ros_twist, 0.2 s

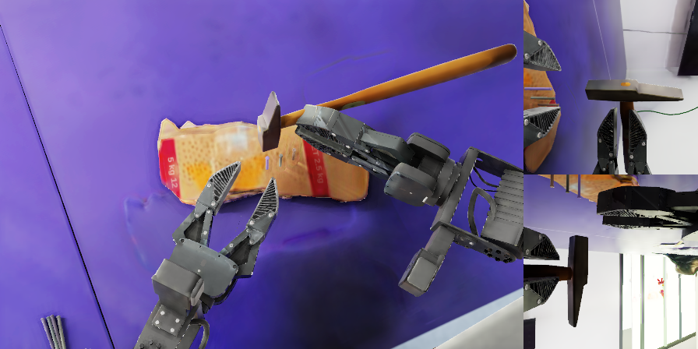R 396 -114 163, 77 64 0, 0 0 100, 21. L 384 -38 79, 64 -77 -8, -77 -64 0, 44. Camera 152 52 847, 29 -13 -95, -40 -92 0

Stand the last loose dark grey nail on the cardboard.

right_twist: {linear: {x: 0.004, y: -0.009, z: -0.008}, angular: {x: 0.01, y: 0.12, z: -0.12}}
right_gripper: {position: 0.000}
left_twist: {linear: {x: -0.004, y: 0.003, z: 0.010}, angular: {x: 0.00, y: 0.00, z: 0.00}}
left_gripper: {position: 0.045}
